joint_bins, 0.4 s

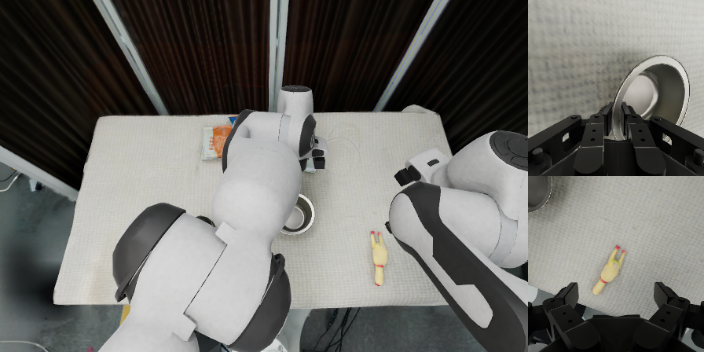R joints -4 -14 0 -146 0 131 -81, 430 -287 216, -1 0 -100, 52 -86 0, 85. L joints -38 47 20 -87 -30 104 33, 527 -33 42, -47 -9 -88, -88 -7 47, 9. Camera 208 24 882, 41 3 -91, 10 -99 1

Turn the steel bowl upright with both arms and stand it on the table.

128 127 128 127 128 129 128 255 129 128 127 128 128 129 127 1
